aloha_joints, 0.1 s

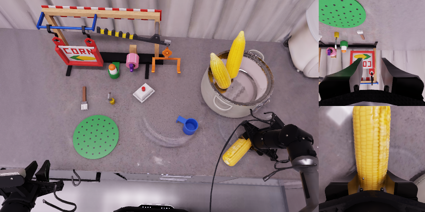R joints -15 97 -64 17 55 23, 335 -336 28, 19 18 -97, 70 66 26, 44. L joints 6 34 -36 -1 43 2, 207 323 174, 82 9 -57, -10 100 1, 28. Camera 139 0 772, 40 -1 -91, 3 -100 2
[0.111, 0.585, -0.637, -0.014, 0.759, 0.030, 0.33, -0.256, 1.691, -1.120, 0.295, 0.964, 0.395, 0.51]

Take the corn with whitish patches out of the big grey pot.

[0.111, 0.585, -0.637, -0.014, 0.759, 0.030, 0.34, -0.256, 1.691, -1.120, 0.295, 0.964, 0.395, 0.75]
